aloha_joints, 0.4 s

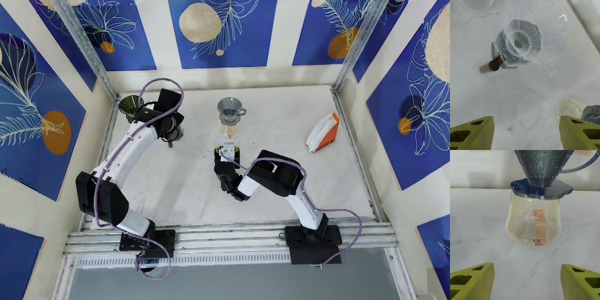R joints 58 126 49 62 57 12, 359 2 73, 99 1 -15, 1 -100 2, 49. L joints -22 87 82 -52 -18 -69, 377 208 234, 59 10 -80, 67 -62 41, 48. Camera -187 -2 971, 51 1 -86, -2 -100 -3
[-0.384, 1.519, 1.424, -0.904, -0.320, -1.211, 0.51, 1.021, 2.200, 0.851, 1.087, 0.992, 0.204, 0.52]

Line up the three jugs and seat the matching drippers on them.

[0.025, 1.253, 1.234, -0.970, -0.083, -0.798, 0.52, 1.016, 2.161, 0.819, 1.072, 1.013, 0.214, 0.53]
